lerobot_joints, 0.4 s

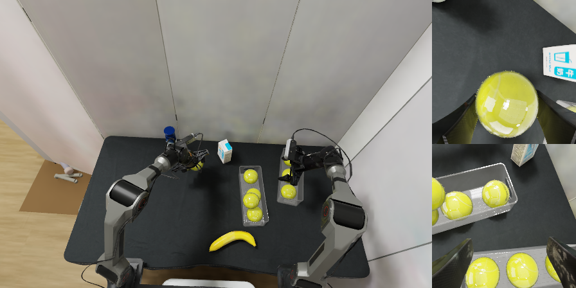R joints -14 108 -80 37 64 -107, 405 -281 150, 21 52 -83, 97 -24 10, 85. L joints -24 120 -86 -8 37 -44, 444 87 90, 32 -25 -91, 37 -85 37, 64. Camera -91 0 1060, 55 0 -83, 4 -100 2
{"right_j1.pos": -13.6, "right_j2.pos": 107.5, "right_j3.pos": -80.0, "right_j4.pos": 36.9, "right_j5.pos": 64.4, "right_j6.pos": -107.1, "right_grip.pos": 85, "left_j1.pos": -24.4, "left_j2.pos": 119.7, "left_j3.pos": -85.9, "left_j4.pos": -8.3, "left_j5.pos": 36.9, "left_j6.pos": -43.8, "left_grip.pos": 64}

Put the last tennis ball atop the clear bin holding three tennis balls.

{"right_j1.pos": -8.6, "right_j2.pos": 104.0, "right_j3.pos": -76.1, "right_j4.pos": 42.2, "right_j5.pos": 66.3, "right_j6.pos": -101.3, "right_grip.pos": 85, "left_j1.pos": -24.0, "left_j2.pos": 112.0, "left_j3.pos": -76.7, "left_j4.pos": -24.3, "left_j5.pos": 33.6, "left_j6.pos": -34.1, "left_grip.pos": 49}
